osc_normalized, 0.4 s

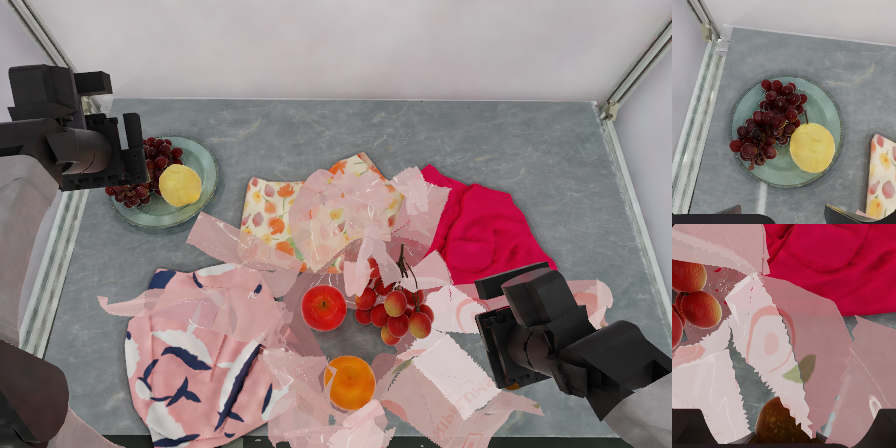R 176 -230 109, 30 6 -95, 28 -96 3, 41. L 444 367 188, 56 8 -83, 14 -99 -1, 73. Camera 74 25 801, 43 0 -90, 1 -100 0

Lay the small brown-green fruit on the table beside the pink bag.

[-0.002, -0.068, -0.335, 0.005, 0.002, 0.005, 1.00, 0.000, -0.003, 0.000, 0.000, 0.000, 0.000, -1.00]
